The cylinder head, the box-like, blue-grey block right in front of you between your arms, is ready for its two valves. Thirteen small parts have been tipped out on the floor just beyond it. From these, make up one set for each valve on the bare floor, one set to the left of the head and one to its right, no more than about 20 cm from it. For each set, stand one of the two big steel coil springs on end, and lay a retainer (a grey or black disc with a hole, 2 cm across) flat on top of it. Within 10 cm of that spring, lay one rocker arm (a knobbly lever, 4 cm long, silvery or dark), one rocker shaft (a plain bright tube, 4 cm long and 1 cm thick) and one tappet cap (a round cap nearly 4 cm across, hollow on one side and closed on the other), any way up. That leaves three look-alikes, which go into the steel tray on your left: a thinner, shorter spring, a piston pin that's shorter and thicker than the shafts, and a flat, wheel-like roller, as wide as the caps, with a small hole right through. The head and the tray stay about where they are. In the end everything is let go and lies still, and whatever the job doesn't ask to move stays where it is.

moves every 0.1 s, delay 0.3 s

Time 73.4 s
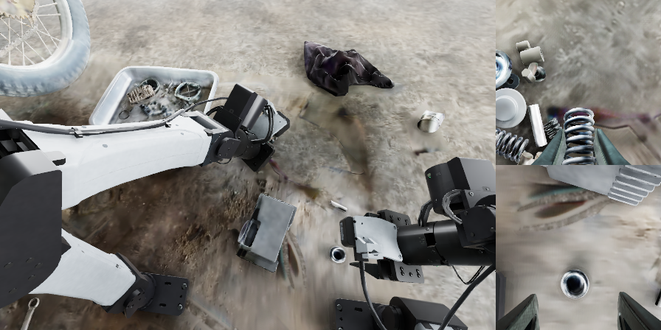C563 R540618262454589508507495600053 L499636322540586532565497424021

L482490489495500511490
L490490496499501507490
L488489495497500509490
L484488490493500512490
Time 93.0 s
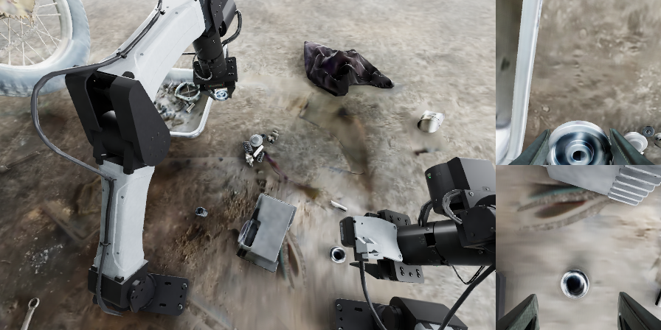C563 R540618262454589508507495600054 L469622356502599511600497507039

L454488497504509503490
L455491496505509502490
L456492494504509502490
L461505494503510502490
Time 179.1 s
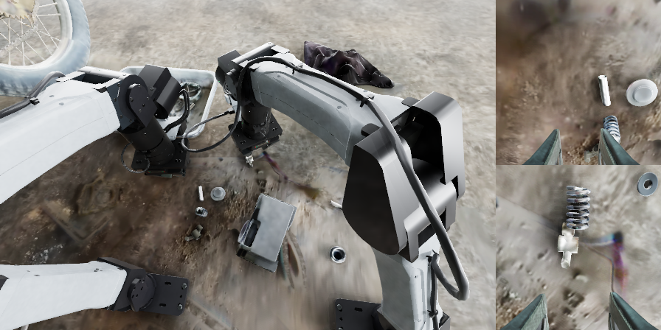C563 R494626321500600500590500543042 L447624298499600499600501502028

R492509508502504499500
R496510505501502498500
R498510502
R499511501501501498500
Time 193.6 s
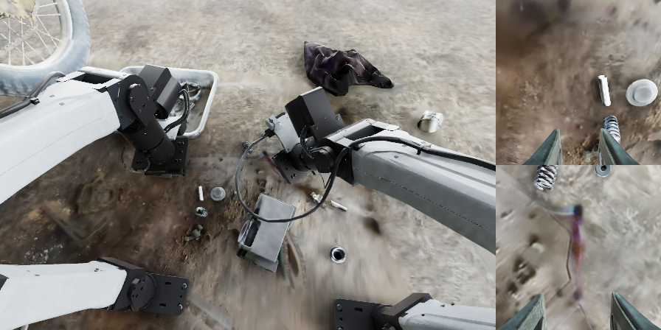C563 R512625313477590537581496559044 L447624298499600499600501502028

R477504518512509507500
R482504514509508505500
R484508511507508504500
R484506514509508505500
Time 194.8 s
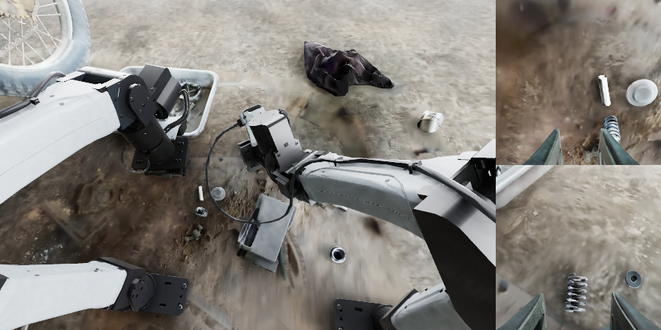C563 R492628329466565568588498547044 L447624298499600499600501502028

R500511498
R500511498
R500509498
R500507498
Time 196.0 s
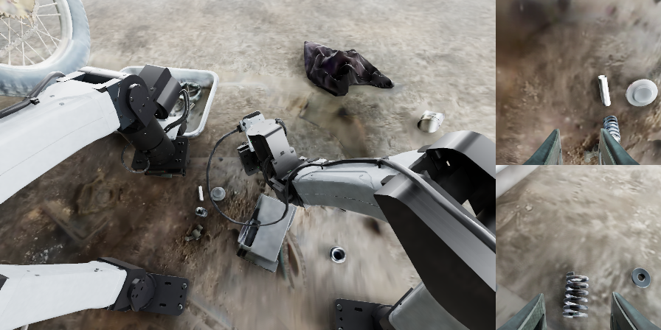C563 R491633329467563570589497545044 L447624298499600499600501502028

hold
hold
hold
R498508502500496500500
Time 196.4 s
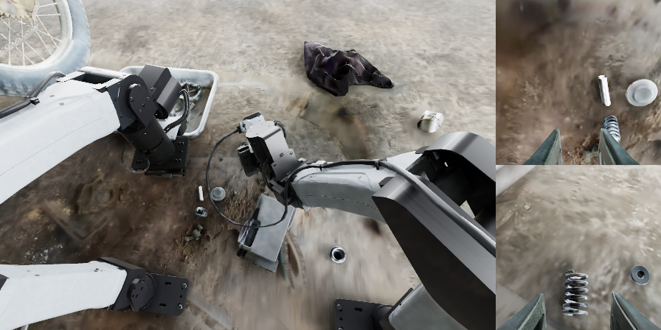C563 R491633329468563571590497544044 L447624298499600499600501502028

R497516503499492500500
R493515508500492500500
R491507511502493501500
R492496513503496502500
R492491513504497502500
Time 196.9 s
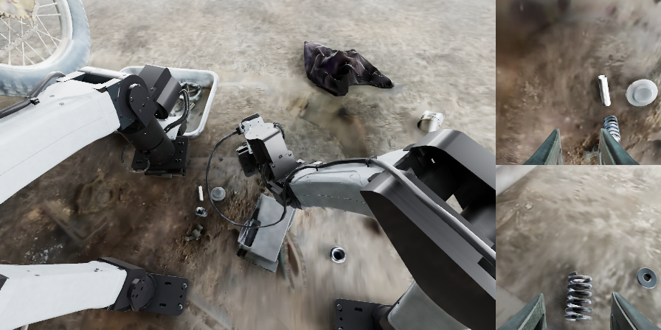C563 R490636329466563570589497546044 L447624298499600499600501502028

R493490514504498502500
R496494510502498502500
R498497507
R499497505501498501500
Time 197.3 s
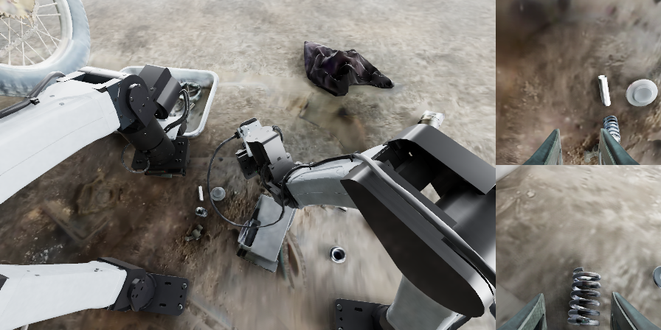C563 R489640330464563569587497548044 L447624298499600499600501502028

R501499503500498500500
R503502501
R504503500499498499500
R505505498
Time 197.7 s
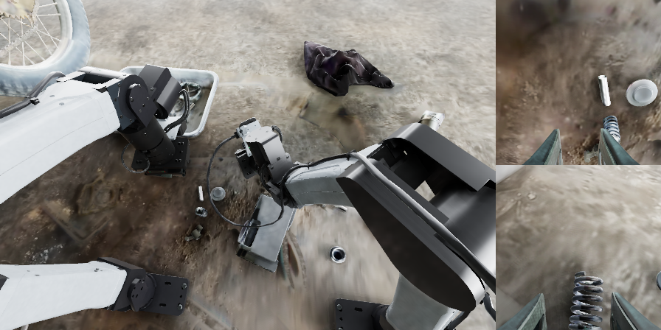C563 R488640331464562569587497549044 L447624298499600499600501502028

R504504499
R503503500
R502501502
R502501502
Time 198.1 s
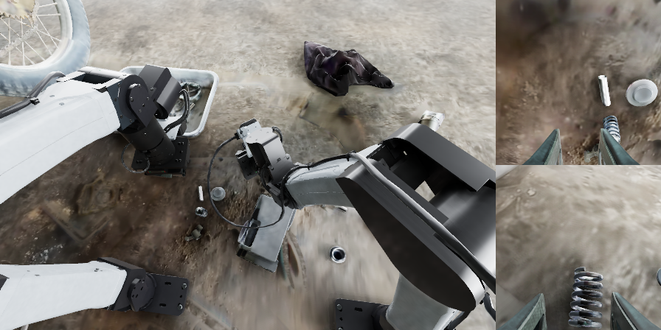C563 R489641330464563569587496549044 L447624298499600499600501502028

R502501502
R502501502
R502500502
hold
hold
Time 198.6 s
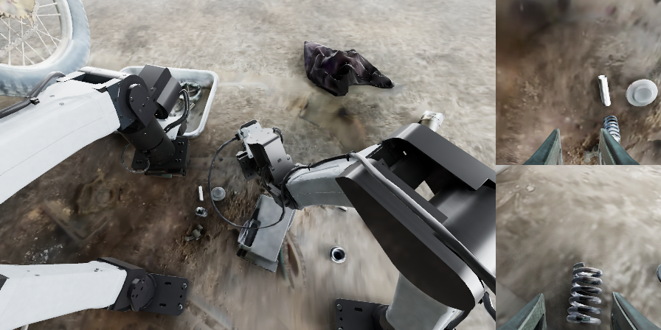C563 R489641330464563569587496549044 L447624298499600499600501502028

hold
hold
hold
hold
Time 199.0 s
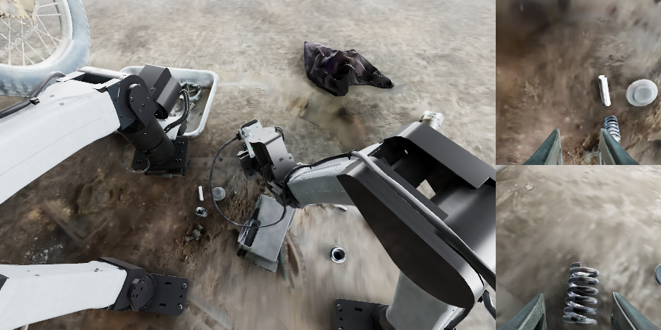C563 R490641330463563568586496550044 L447624298499600499600501502028

R500499500499501500468
R500499500499501500468
R500499501500501500484
R499498501500500500492
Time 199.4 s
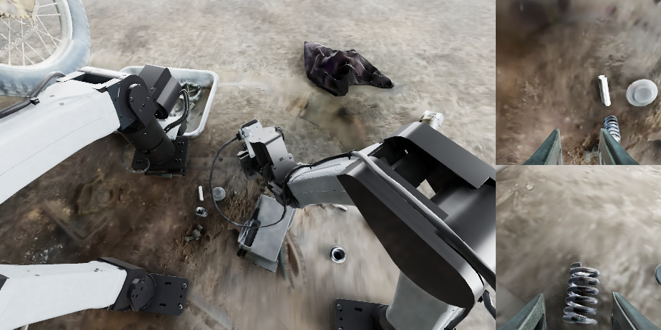C563 R490641330463563568586496550036 L447624298499600499600501502028

R499498501500500500492
R499498501500500500492
R495475506503500502490
R491452512506500504490
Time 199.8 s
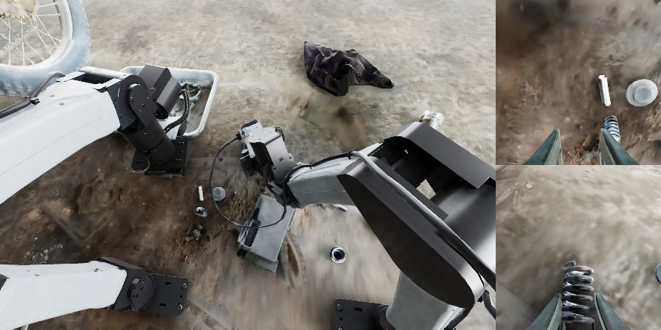C563 R490642330463564568586496550021 L447624298499600499600501502028

R492443510507500505490
R492435511508500506490
R493437509508500506490
R494441508508500506490
R496463505506500504490
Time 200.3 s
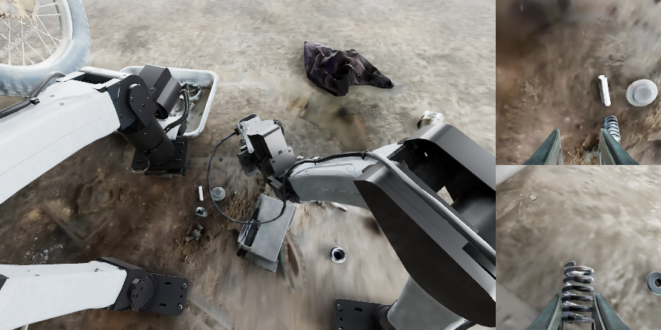C563 R489635331464565567586496550021 L447624298499600499600501502028

R498482502503500503490
R499496500501500501490
R500501499
R501504498500500500490
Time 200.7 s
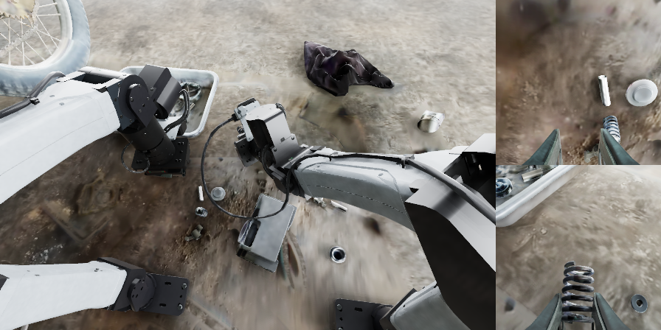C563 R488625332462561569586497550021 L447624298499600499600501502028

R501507497499500499490
R502508497
R502511496
R503514495498500499490
R503516494497500498490
R503514495497500498490
R502510496
R502508496
R502508496
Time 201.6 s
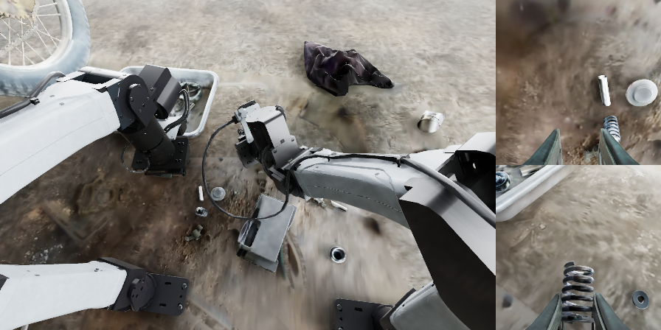C563 R489627331463563568586497550021 L447624298499600499600501502028

R502508496
R502508496
R502507496
R501505498
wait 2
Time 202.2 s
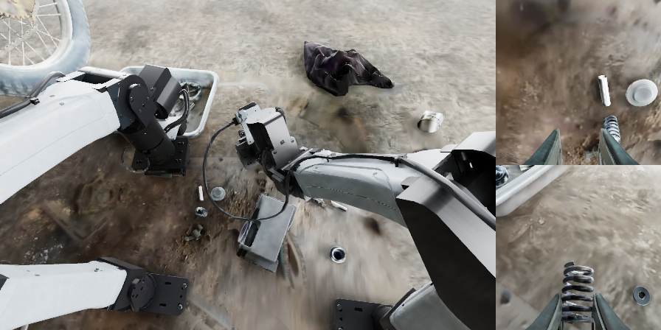C563 R489628331463564568586496550021 L447624298499600499600501502028

hold
hold
R503477498499501500490
R507455497497503499490
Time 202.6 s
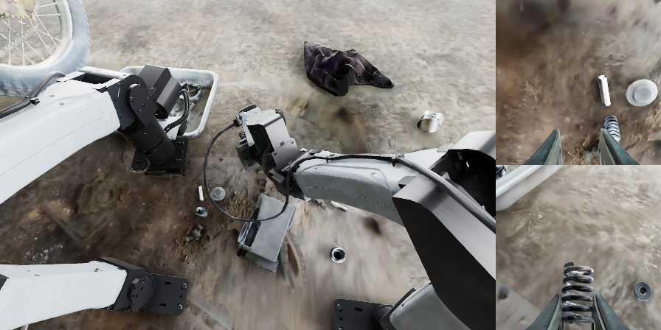C563 R489629330463564567586496550021 L447624298499600499600501502028

R512450493493503498490
R512441497496504500490
R516455493494504499490
R520472487490503496490
R520478485488503496490
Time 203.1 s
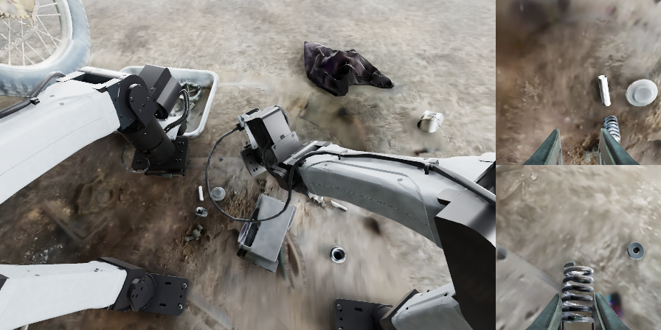C563 R495628324471577556587496550021 L447624298499600499600501502028

R519476487489502496490
R517480488490502497490
R515488488490502497490
R509490493493501499490
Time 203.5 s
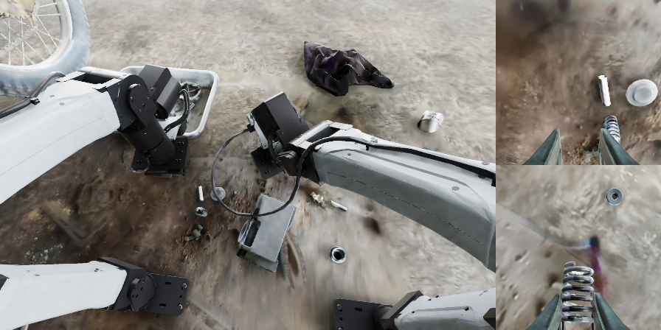C563 R504627315484590540588495548021 L447624298499600499600501502028

R511488492491501498490
R515487489487502496490
R518489485484502494490
R518493485484501494490
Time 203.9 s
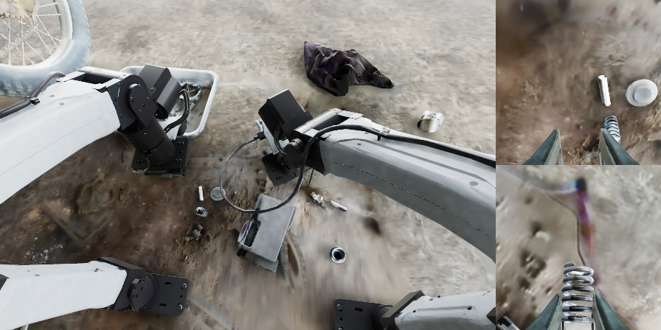C563 R511628308493597524588495546021 L447624298499600499600501502028

R518494484484501494490
R519494484484501494490
R520494484484501494490
R520495484484501495490
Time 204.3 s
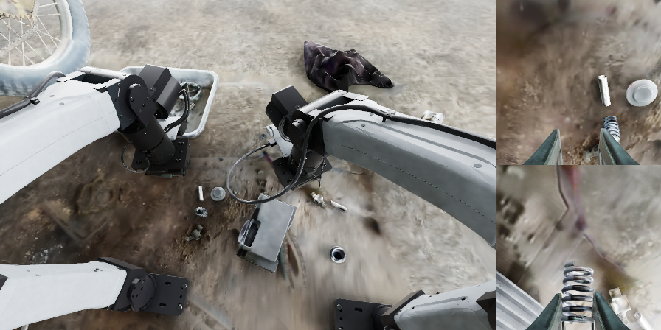C563 R519628299504600501590496544021 L447624298499600499600501502028

R520496483484501495490
R521496482484500495490
R521499480484500495490
R521502478485500495490
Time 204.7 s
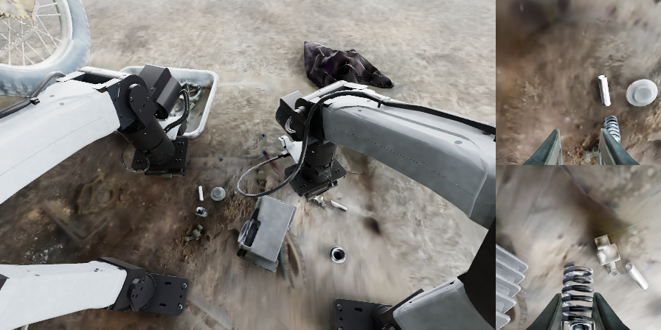C563 R528628291514596478591496542021 L447624298499600499600501502028

R519503479487500496490
R519507478485500495490
R517509481484500495490
R515509484485499495490
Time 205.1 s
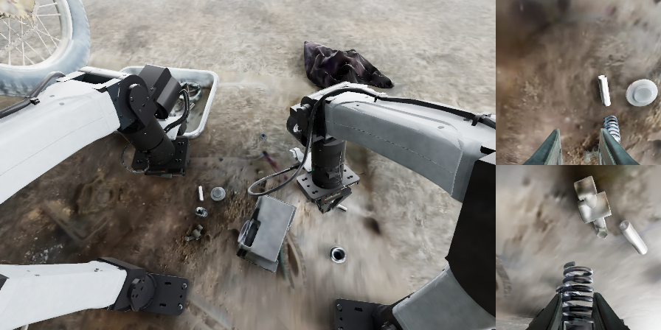C563 R535629283521589460591497541021 L447624298499600499600501502028

R510509490490499496490
R507509496494499498490
R506508499496499499490
R505508500
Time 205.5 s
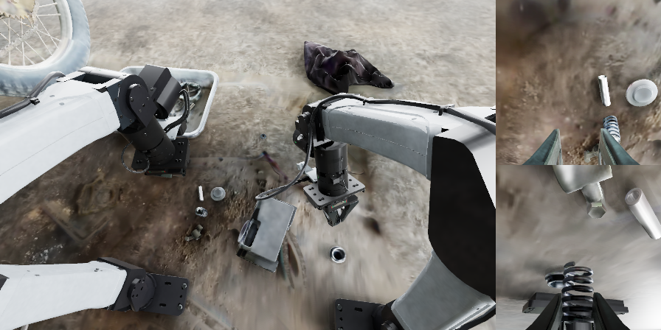C563 R539632278525580446592499540021 L447624298499600499600501502028

R504508500
R504508500
R504505500
R504504500
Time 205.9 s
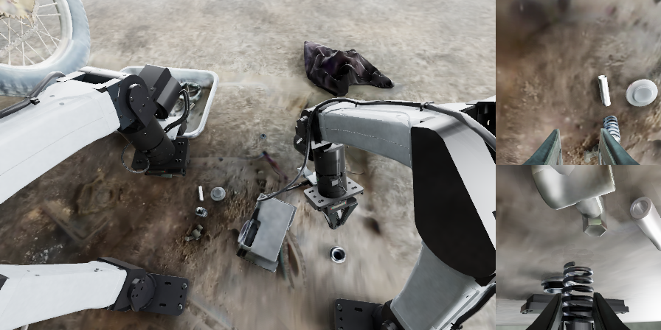C563 R540635277525578443592499539021 L447624298499600499600501502028

R503504500
R503503500
R503502500
R503501500
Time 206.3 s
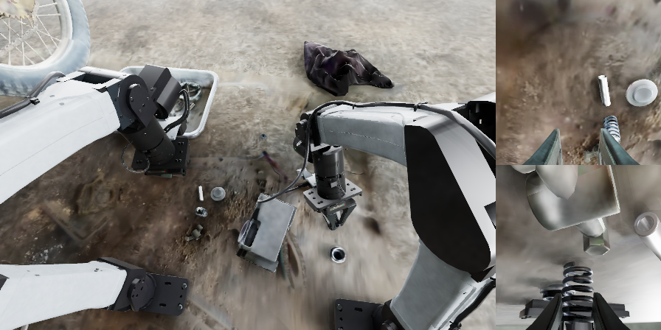C563 R540637277525578442592499539021 L447624298499600499600501502028

R504501500
R504501500
R503502500
R503501500
R503501500
R503501500
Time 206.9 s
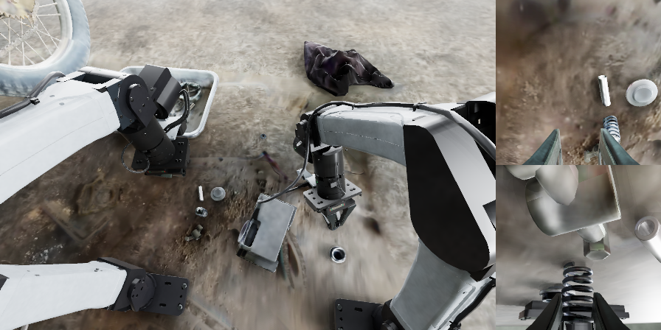C563 R540638277525578443592500540021 L447624298499600499600501502028

R503501500499499498531
R503501500499500498531
R501500500500500499519
R498498501
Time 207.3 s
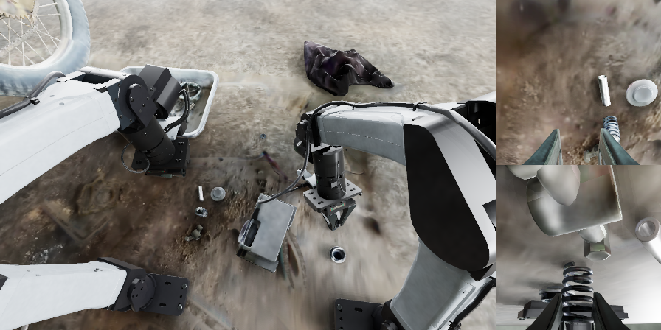C563 R541638277526578442591500541026 L447624298499600499600501502028

R497497501
R497497501
R497498501
R497498501
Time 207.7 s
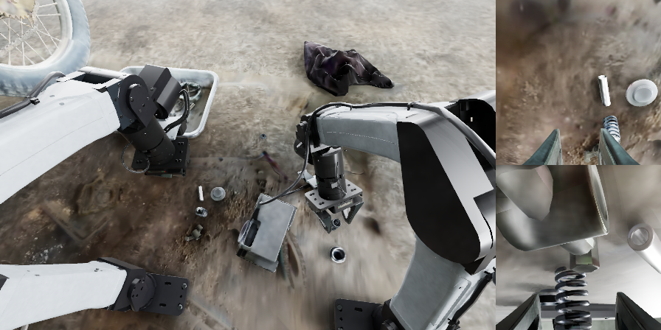C563 R542639277527576441591499541051 L447624298499600499600501502028

R497498501
R498498501
R498498501
R498498501
R499498501
R499498501
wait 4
R498480505503500502500
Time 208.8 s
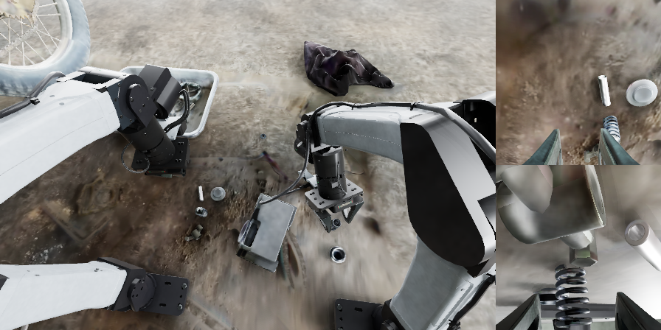C563 R542638277527577442591498541051 L447624298499600499600501502028

R496460511507500503500
R489447521512499505489
R482446529515499506489
R479471533513499505494
R476494536510499505500
R475509536507500504500
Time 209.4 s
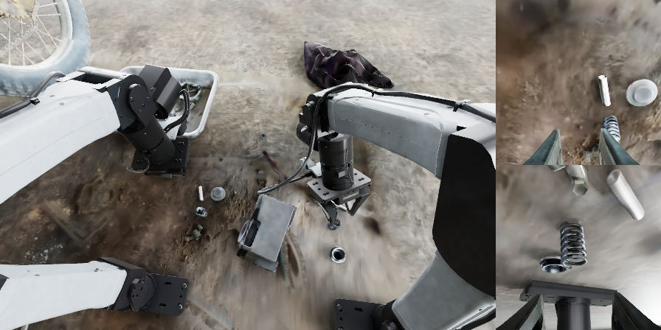C563 R540625280525582448591498540043 L447624298499600499600501502028

R480514529504500502500
R480514529505499502500
R478511533507499503500
R474510539510499505500
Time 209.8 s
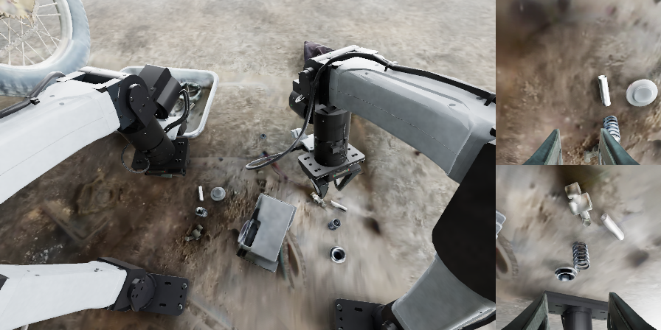C563 R533619292519590460591498541041 L447624298499600499600501502028

R481510527506499503500
R481510526505499503500
R478510531507499503500
R474511538509499504500
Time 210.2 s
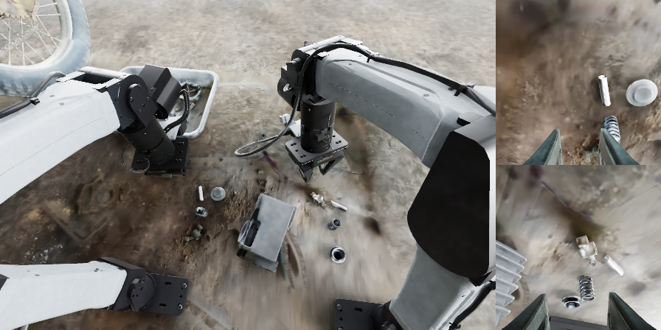C563 R527621302515594470591498541041 L448624298499600499600501502028

R481511526505500502500
R482512526505500502500
R479512532507500503500
R474513539510499504500
